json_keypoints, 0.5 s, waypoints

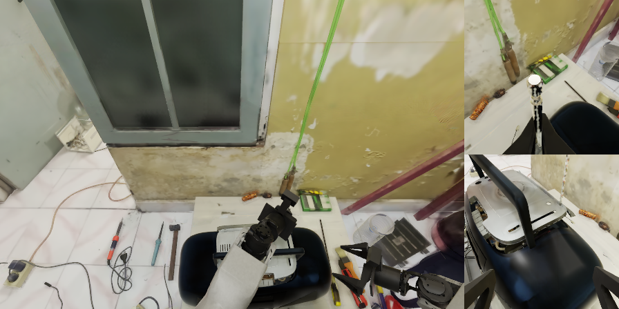R 364 -258 305, 46 78 -42, 86 -51 0, 87. L 503 -109 355, 66 -54 -53, -64 -76 -2, 5. Base. Camera 156 61 1035, 65 1 -76, 0 -100 -1
{"right": {"points": [308.1, -352.1, 355.4, 317.5, -231.0, 305.2, 409.6, -285.7, 304.8]}, "left": {"points": [423.7, -44.3, 417.8, 494.4, -118.8, 354.5, 510.8, -99.5, 355.0]}, "base": [0.0, 0.0, 0.000]}

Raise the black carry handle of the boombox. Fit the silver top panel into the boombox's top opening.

{"right": {"points": [307.9, -352.0, 355.3, 316.9, -230.7, 305.0, 409.7, -286.0, 304.4]}, "left": {"points": [417.3, -44.4, 406.7, 489.5, -117.1, 343.5, 502.7, -101.4, 343.9]}}
